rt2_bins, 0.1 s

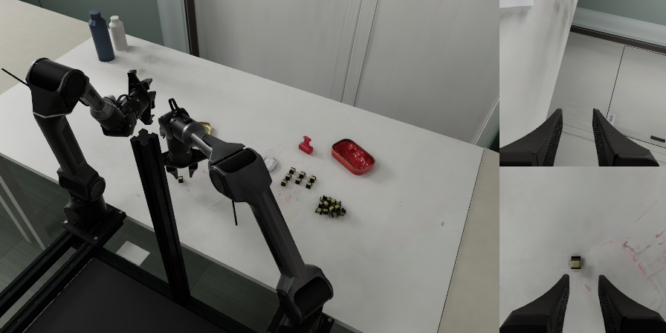R 219 167 49, 13 12 -98, 62 -78 -1, 32. L 363 376 173, 93 32 -17, 10 23 97, 33. Camera -400 -388 925, 60 33 -72, 49 -87 0

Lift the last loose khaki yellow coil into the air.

0 129 128 128 128 128 128 172 128 128 128 128 128 128 168
